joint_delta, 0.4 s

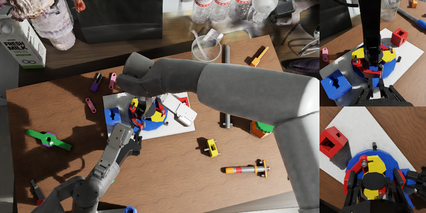R joints 91 0 -127 -55 -64 -59 0, 476 -16 113, 0 1 -100, -74 67 0, 46. L joints -50 49 99 -107 -64 -1 25, 422 30 106, 65 -57 -50, -66 -75 0, 12. Camera 169 19 1042, 31 -7 -95, -23 -97 0

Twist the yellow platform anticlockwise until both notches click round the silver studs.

R500499498503497500494515 L500500500500500500500488
